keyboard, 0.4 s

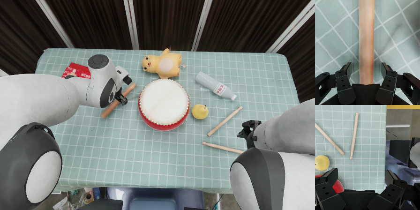R 254 538 56, 1 100 -3, -10 -3 -99, 85. L -196 820 344, 0 100 0, 77 0 -64, 56. Camera 844, 0 93 36, 100 0 0

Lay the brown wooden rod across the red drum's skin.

L> f1 w1 x40
